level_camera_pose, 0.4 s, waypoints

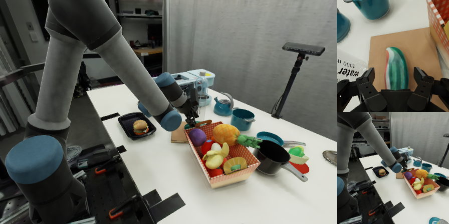R 142 446 703, 57 81 16, -8 24 -97, 70. Camera 518, 0 49 87, 100 0 0
R535612426557581516492524403070

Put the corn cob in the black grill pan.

R545584420548587511501511401060
